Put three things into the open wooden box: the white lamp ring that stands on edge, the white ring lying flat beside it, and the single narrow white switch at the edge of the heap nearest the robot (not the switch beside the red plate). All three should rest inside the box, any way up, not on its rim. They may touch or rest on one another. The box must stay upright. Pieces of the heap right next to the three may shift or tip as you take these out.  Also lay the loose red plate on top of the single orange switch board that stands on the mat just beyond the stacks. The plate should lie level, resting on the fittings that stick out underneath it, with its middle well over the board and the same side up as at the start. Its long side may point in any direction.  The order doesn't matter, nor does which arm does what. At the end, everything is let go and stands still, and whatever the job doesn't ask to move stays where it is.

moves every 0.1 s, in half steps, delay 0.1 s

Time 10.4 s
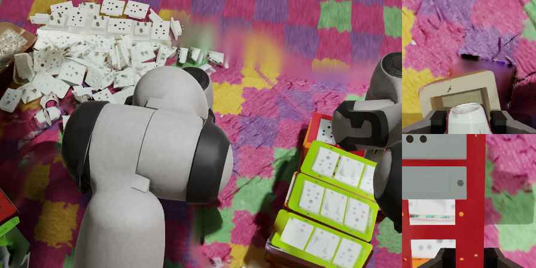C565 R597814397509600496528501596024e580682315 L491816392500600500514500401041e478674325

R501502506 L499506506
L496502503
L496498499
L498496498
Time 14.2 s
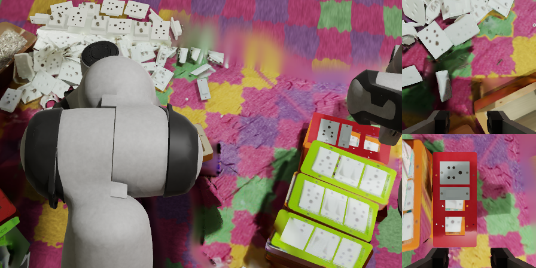C565 R597791397499600498527502596040e583669304 L445804397500600499600500494035e467669323

L439556532502482498500
L467542529502490498500
L489530527502494498500
L503520524
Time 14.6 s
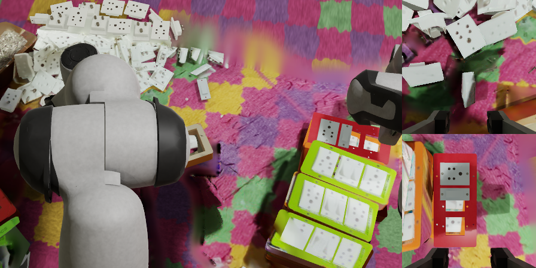C565 R596790397500600499527501596040e583668304 L437809398499600499600501500035e464673326

L506516521
L506516519
L504516520
L503516516
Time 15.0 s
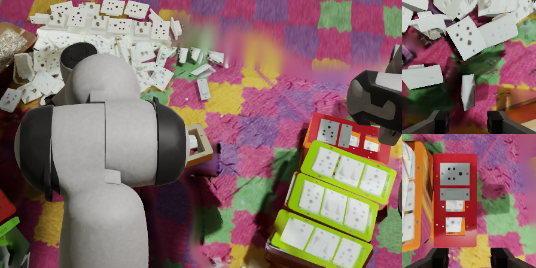C565 R596790397500600499527501596040e583668304 L438809400500600499600500502035e464674327

L500514512
L499510506
L498504502
hold
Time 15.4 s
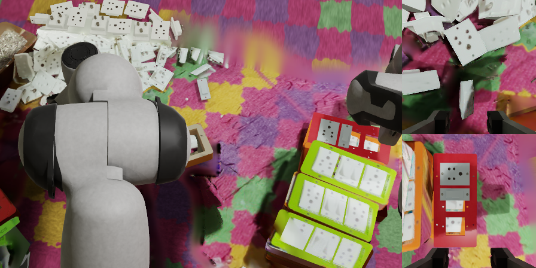C565 R596790397500600499527501596040e583668304 L438812401501600499600499502035e465676328

L500494498
L500494498
L500494498
L500494498
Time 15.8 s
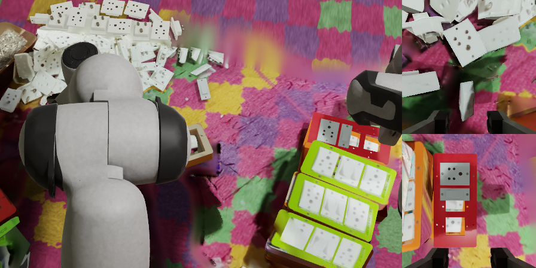C565 R596790397500600499527501596040e583668304 L438812401501600499600499502035e465676329

L500494498
L500494498
L500494498
L500494498
L498506500500498500500
L494520503500496500500
L494550503
L495578505500494500500
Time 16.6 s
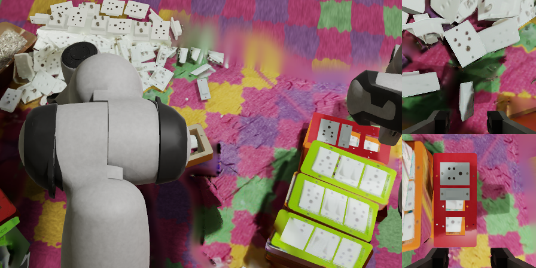C565 R596790397500600499527501596040e583668304 L438812401501600500600499502035e464678329

L495592507
L496594511
L496578513
L497560515
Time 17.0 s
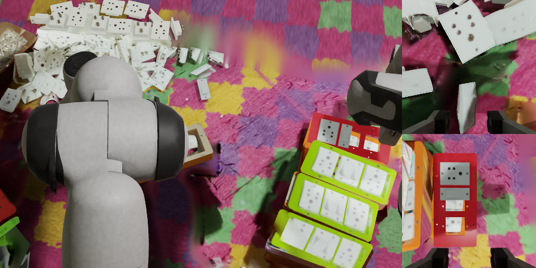C565 R596790397500600499527501596040e583668304 L437822400501600498600499504035e464683332

L498540511
L499526504
L498518502
L498516502
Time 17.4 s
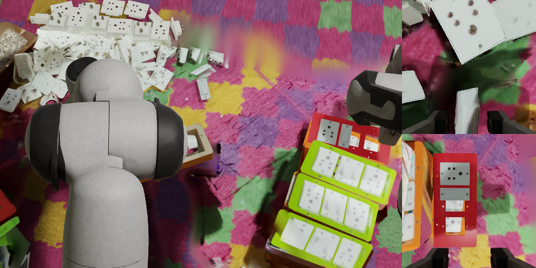C565 R596790397500600499527501596040e583668304 L437825401501600499600499504035e463686334

L498516502
L500516502
L500514502
L500512500
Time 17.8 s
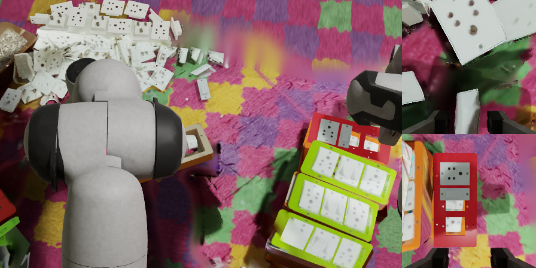C565 R596790397500600499527501596040e583668304 L437826401501600500600499505035e463687334

L498508502500500502494
L499502504500500500494
L499498504500500500487
L501498504500500500487
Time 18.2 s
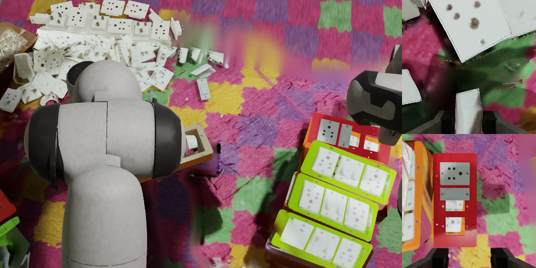C565 R596790397500600499527501596040e583668304 L437827401501600500600499505026e463687335

L500498502500500500494
L500500500500500500487
L500500500500500500494
L500500498500500500494
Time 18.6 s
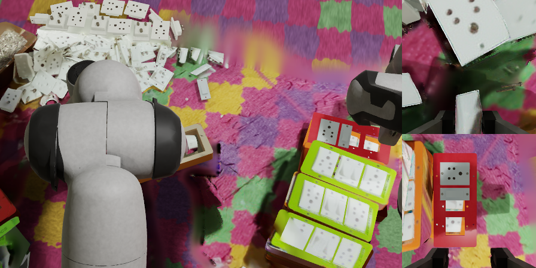C565 R596790397500600499527501596040e583668304 L437827401501600500600499505024e463687335

L500488492500500500494
L501476485500500500504
L501440484
L503404483
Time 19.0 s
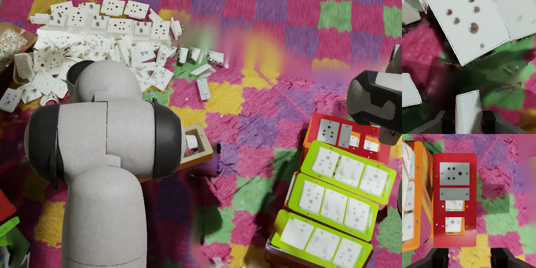C565 R596790397500600499527501596040e583668304 L437826401501600500600499505024e463685334

L508380480498508500500
L517368472496518501500
L535394462494538503500
L550426454495556505500
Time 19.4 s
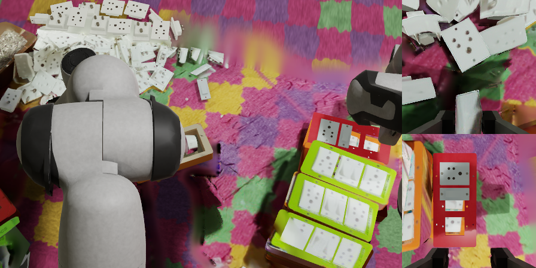C565 R596790398500600499527501596040e583668304 L439812403502600502600498498024e463678329

L567458446495574505500
L577478444495586505500
L584486449497594505500
L583486453499596504500
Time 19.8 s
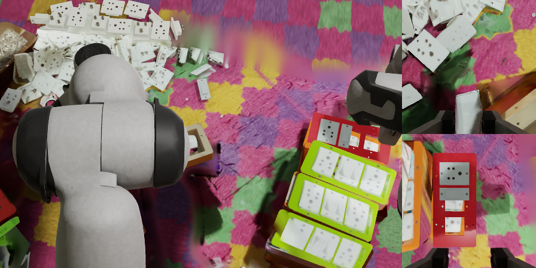C565 R596791398500600499527501596040e583668304 L449809399502600500591498459024e465671325

L581484454501596504500
L579480454501596504500
L575480455500590502500
L571480456500584502500
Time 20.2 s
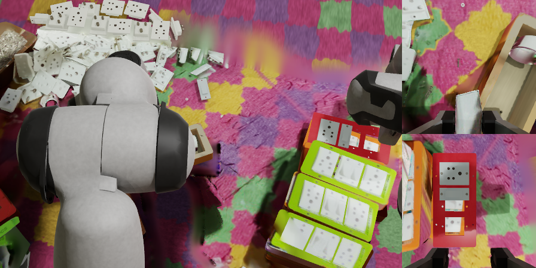C565 R596791398500600499527501596040e583668304 L462809395501600499561499421024e466670324

L565488457500562502500
L561496457501544504500
L549506460501526504500
L544514463501516504500
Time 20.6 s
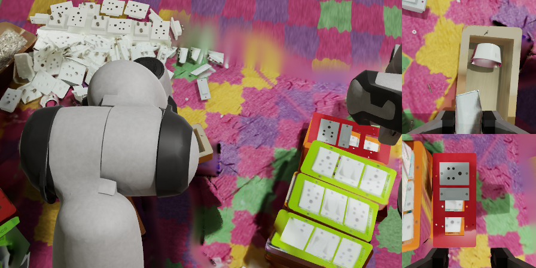C565 R596791398500600499527501596040e583668304 L473810392502600499539498408024e468669323

L529526470501510504500
L516538477501506504500
L505544483501504506500
L499548486501504506500
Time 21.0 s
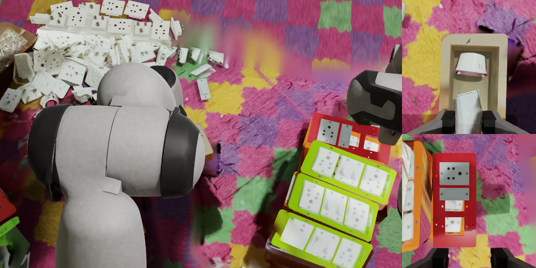C565 R596791398500600499527501596040e583668304 L476814389502600499536498407024e469671324

L500542492501504504500
L501536496
L502522500
L502512502
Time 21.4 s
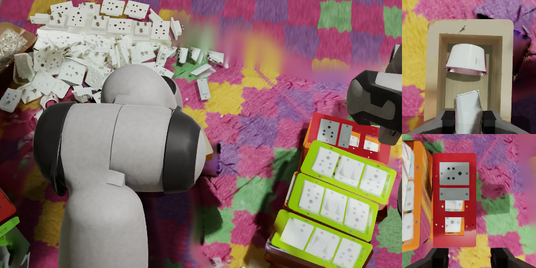C565 R596791398500600499527501596040e583668304 L476819388502600499536498407024e469674327

L502504500
hold
hold
hold
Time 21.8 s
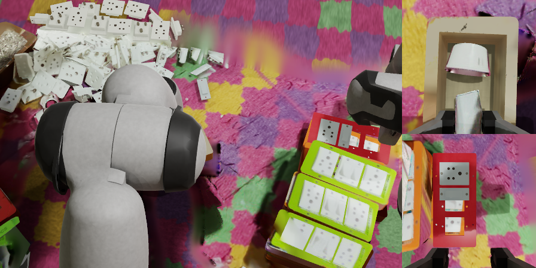C565 R596791398500600499527501596040e583668304 L476820388502600499536499407024e470675327

hold
hold
hold
hold
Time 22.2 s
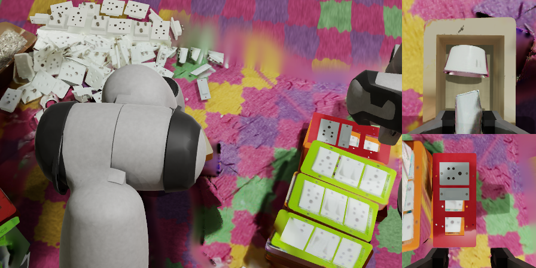C565 R596791398500600499527501596040e583668304 L476820388501600500534499406024e470675327

L499500496
hold
hold
hold
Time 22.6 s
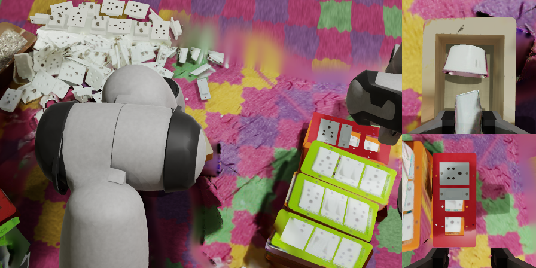C565 R596791398500600499527501596040e583668304 L476820388501600500535499406024e470675327

hold
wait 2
L500498500500500502514
L500498500500500502505
hold
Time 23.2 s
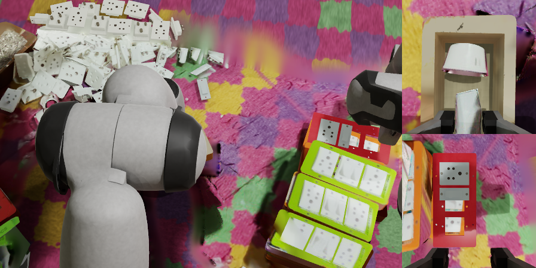C565 R596791398500600499527501596040e583668304 L476820388500600500535500406031e470675327

hold
hold
hold
hold
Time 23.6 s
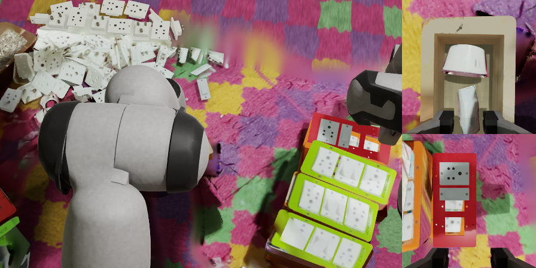C565 R596791398500600499527501596040e583668304 L476820388500600500535500406028e470674327

hold
L499486496
L498474490
L498442490
L496414491498498500500
L474410503498482500500
L452416514496468499500
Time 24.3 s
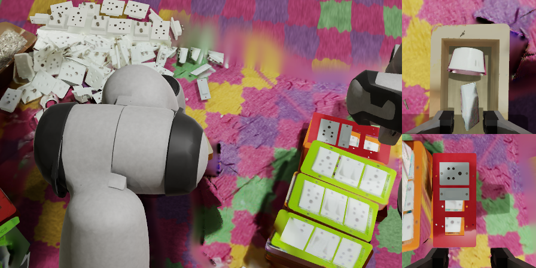C565 R596791398500600499527501596040e583668304 L476813389500600501537501407028e469670324

L415442533496446499494
L389470546497428496494
L373492560497416494495
L367504571497410494500
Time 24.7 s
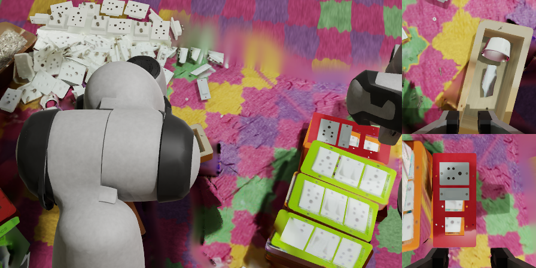C565 R596791398500600499527501596040e583668304 L461804394498600501564502423018e466666321

L369512581497406494500
L372518586496406493500
L375522590498406492500
L375524590498406492500
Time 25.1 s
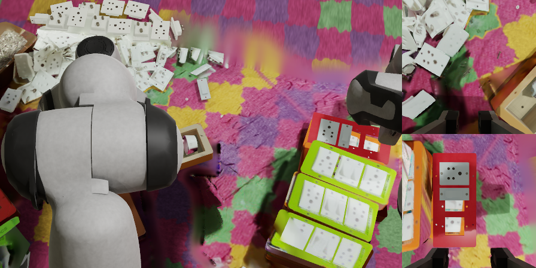C565 R596791398500600499527501596040e583668304 L439803403497600501593503462018e461670324

L371526592500406492500
L369526593500406492500
L381540589500426492500
L392554582500446492500
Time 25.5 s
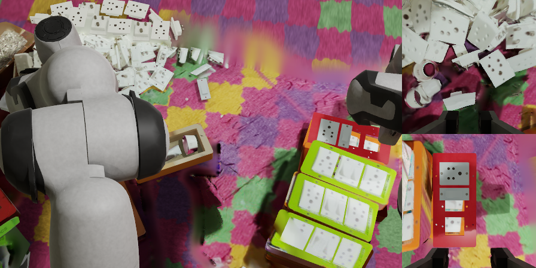C565 R596791398500600499527501596040e583668304 L418803414496600500600504509018e456679330

L424560568500470490500
L451558552500484490500
L479546537500492490500
L499530527500496490500
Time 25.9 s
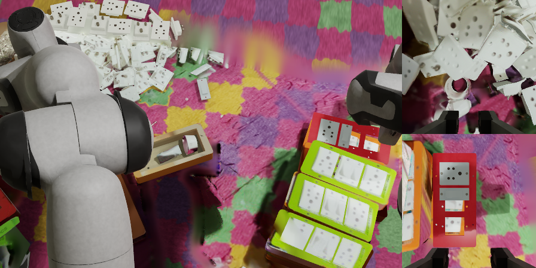C565 R596791398500600499527501596040e583668304 L406809420496600500598504520018e451688334

L508518519502496487500
L511512514502498487500
L511510512502498487500
L510510510500498488500
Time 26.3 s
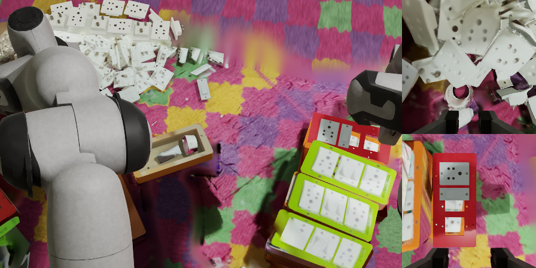C565 R596791398500600499527501596040e583668304 L407810421496600500598504521018e451691335

L508512509500500490500
L504512507501502494500
L501510504
L498504502
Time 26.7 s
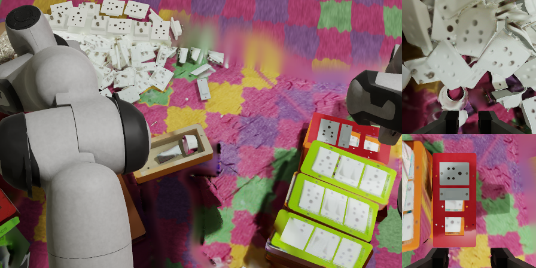C565 R596791398500600499527501596040e583668304 L408811423500600500597500522018e450693336

hold
L500496500
L502496500
L504496497
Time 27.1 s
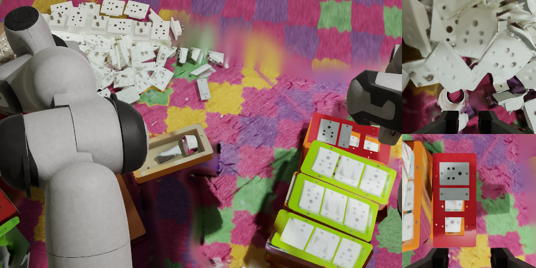C565 R596791398500600499527501596040e583668304 L407812423500600500598500521018e449694336

L504498497
L501498496
L501496496
L501496496
L501496496
L500506498500506500500
L496514499500514500500
L494538501500516500500
L492560502500518500500
L491574504500512500500
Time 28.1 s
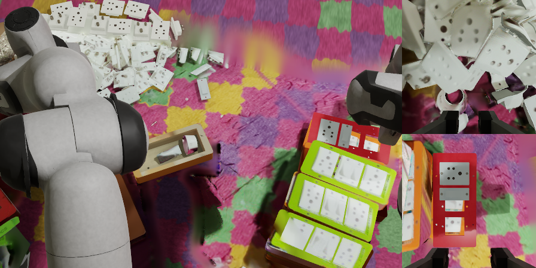C565 R596791398500600499527501596040e583668304 L408814422502600499599499515018e449695336

L487578509502508502500
L488564513
L489550516505502503500
L492530512
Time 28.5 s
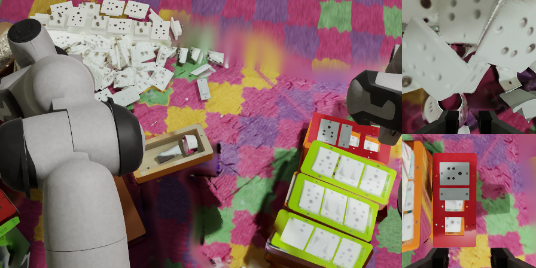C565 R596791398500600499527501596040e583668304 L408823421502600498599498512018e447700338

L493516507
L493508505
L493506505
L495506505
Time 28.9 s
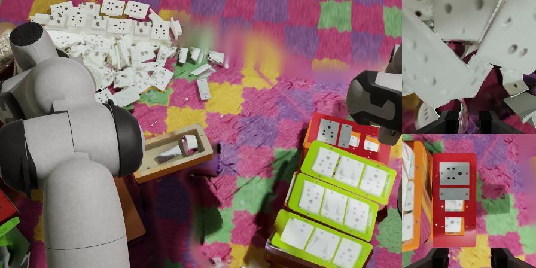C565 R596791398500600499527501596040e583668304 L408824421502600499599498512018e447702338

L495506505
L495506505
L494508503
L496508501500500502494
L496506499500500502494
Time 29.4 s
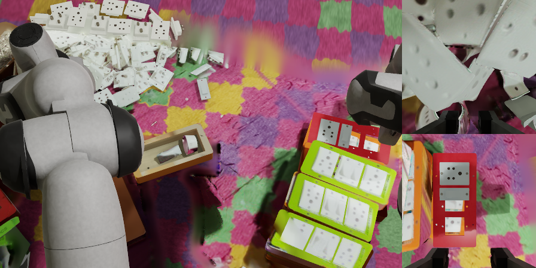C565 R596791398500600499527501596040e583668304 L407825422502600500599498512015e447702338

L498504500498502502491
L498502500498502502494
L498502500498502502495
L500502500498500502495
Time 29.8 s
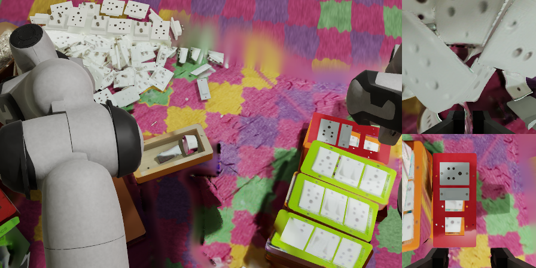C565 R596791398500600499527501596040e583668304 L407825422501600500599499511007e447702338

L500502500498500502495
L500502500498500500495
L507490496500498500504
L515480495
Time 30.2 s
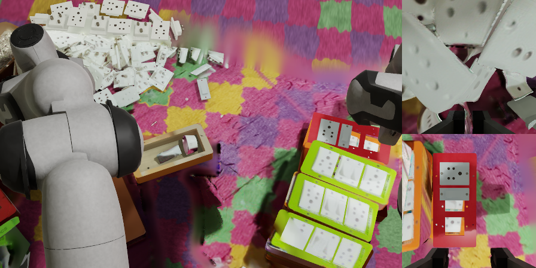C565 R596791398500600499527501596040e583668304 L407825422501600500599499511007e447701338

L515444495
L517408493
L531384482
L544372467496494501504
L581396437496488499500
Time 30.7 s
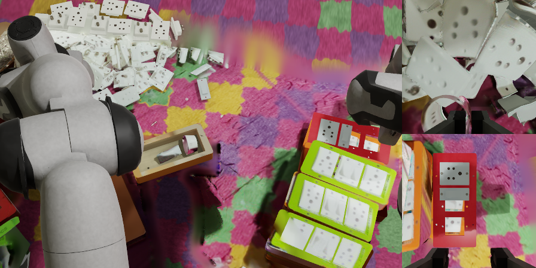C565 R596791398500600499527501596040e583668304 L408815424501600503599499510005e449695336

L611424411494484499500
L641456387494480501500
L655474374496478503500
L660480369498476502500
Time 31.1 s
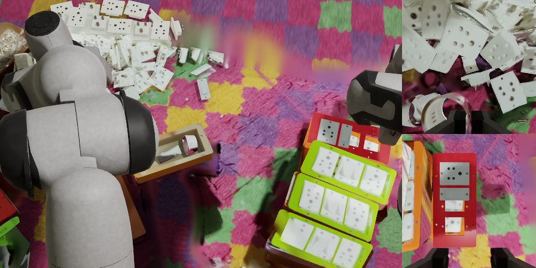C565 R596791398500600499527501596040e583668304 L426808415501600501599499517005e457682331

L657478367498474502500
L650474371500472500500
L646472373500472498500
L625476388502476498500
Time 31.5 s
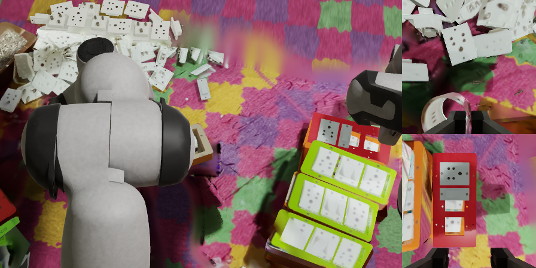C565 R596791398500600499527501596040e583668304 L451809399499600499597501526005e468673326

L607480400502480498500
L580488419502484498500
L559494435502486498500
L538506454502488498500
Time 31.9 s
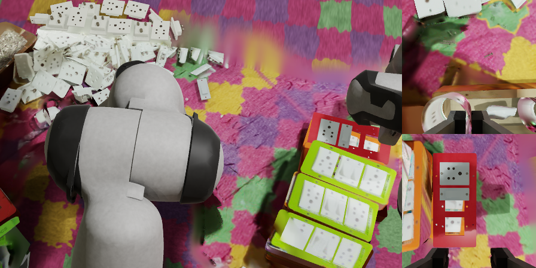C565 R596791398500600499527501596040e583668304 L466810388499600499595501530005e476669322

L524516465502490498500
L511526475502490498500
L503536483502490498500
L498542488502490498500
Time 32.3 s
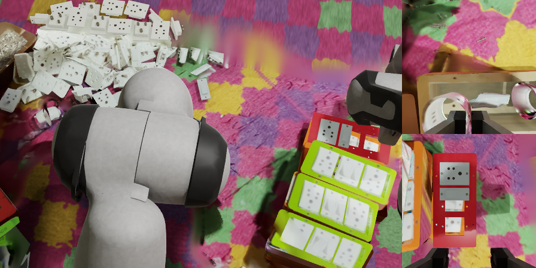C565 R596791398500600499527501596040e583668304 L469814385500600500595500531005e477670322

L496544493502490498500
L496538501502492498500
L495532507502492498500
L498518509502492498500
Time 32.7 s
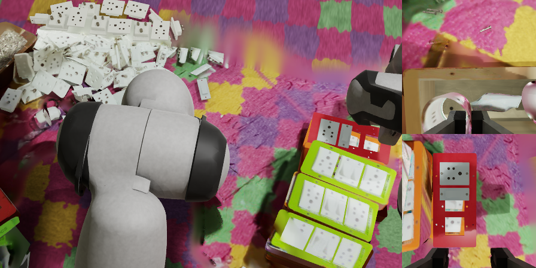C565 R596791398500600499527501596040e583668304 L469820383499600499595501532005e477674325

L497508507502494498500
L497502505502494498500
L498498500502494498500
L498496500502494498500
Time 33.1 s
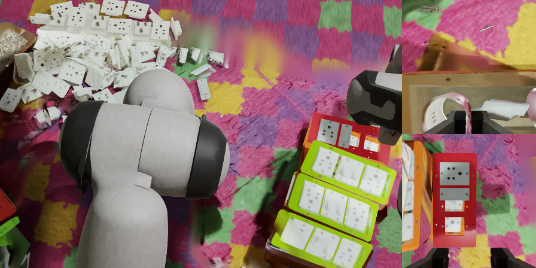C565 R596791398500600499527501596040e583668304 L469821384499600499595501532005e477676326

L498496498502494498500
L498496498502494498500
hold
hold
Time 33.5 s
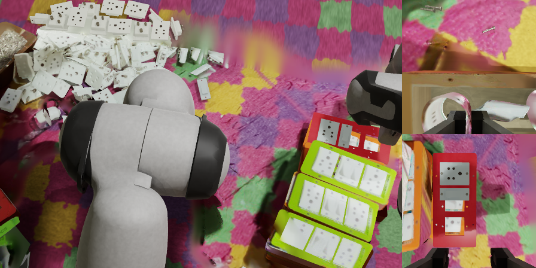C565 R596791398500600499527501596040e583668304 L469821384500600500594500535005e477676326

hold
hold
L500498498500502500514
L500498498500500500513
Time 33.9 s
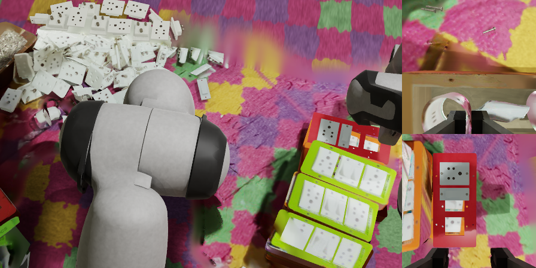C565 R596791398500600499527501596040e583668304 L469821384500600500594500535008e477676326

L500498498500500500510
hold
hold
hold
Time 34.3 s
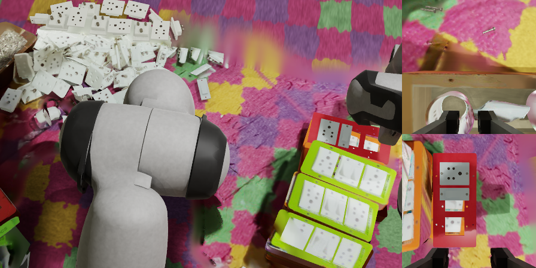C565 R596791398500600499527501596040e583668304 L469821384500600500594500535018e477675326

L499486494
L500474490
L500438488
L500406488
L498378488
L499362486
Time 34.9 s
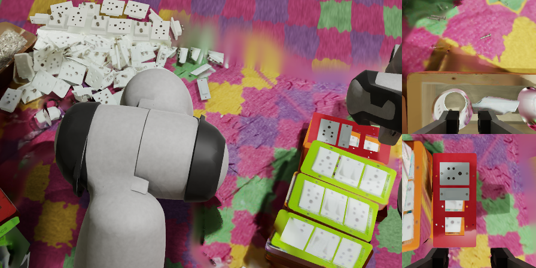C565 R596791398500600499527501596040e583668304 L469813385501600502594498535018e477669322

L501382484
L502410479
L502450479495500505500
L498480480495498505500
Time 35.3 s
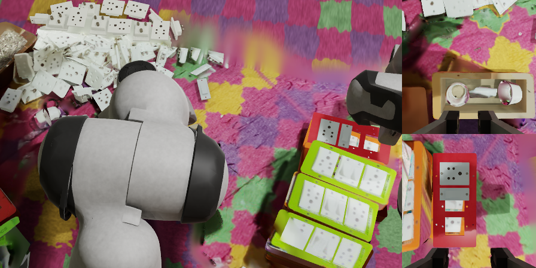C565 R596791398500600499527501596040e583668304 L469797385503600503594496534018e476660313

L497496484495498505500
L498500488493498507500
L498498492495498507500
L499498494495498507500
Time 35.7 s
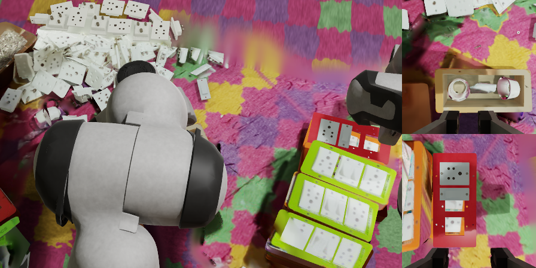C565 R596791398500600499527501596040e583668304 L469797384503600502594497534018e476658311

L499498494497498505500
L499498496
hold
hold
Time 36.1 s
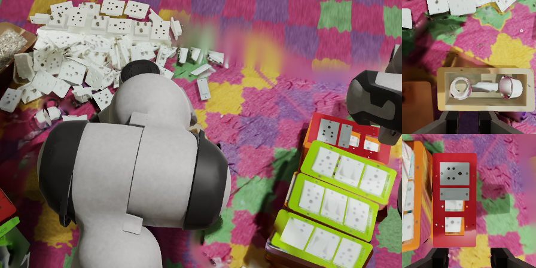C565 R596791398500600499527501596040e583668304 L469797383501600500594499535018e477658311

hold
hold
hold
hold
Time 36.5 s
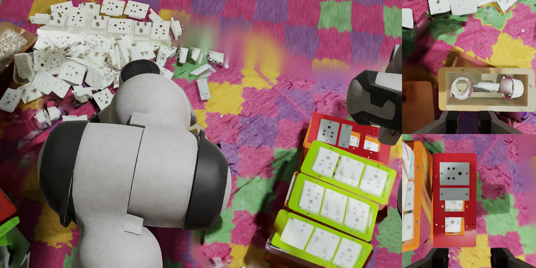C565 R596791398500600499527501596040e583668304 L469797383500600500594500535018e477658311

hold
hold
hold
hold
